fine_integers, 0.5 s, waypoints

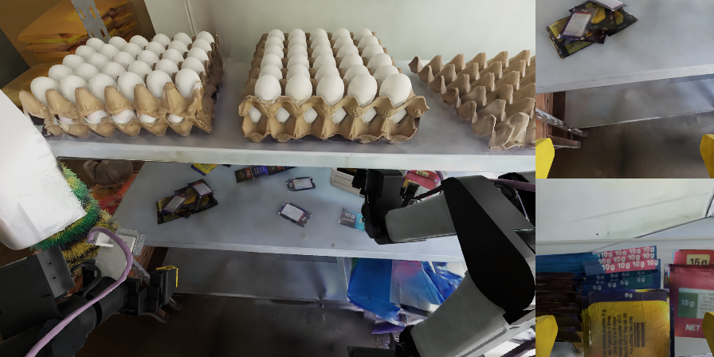R 400 -354 106, 75 -59 -31, -62 -79 1, 94. L 223 232 146, 71 -23 -66, -31 -95 0, 93. Camera -4 5 598, 68 -6 -73, -14 -99 -4
39991,-35406,10646,21413,-7329,15545,9384,22314,23224,14631,27153,-4372,12301,9311

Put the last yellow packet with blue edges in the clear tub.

34716,-31701,11623,21684,-7265,15481,9440,22310,23212,14627,27136,-4379,12296,9410
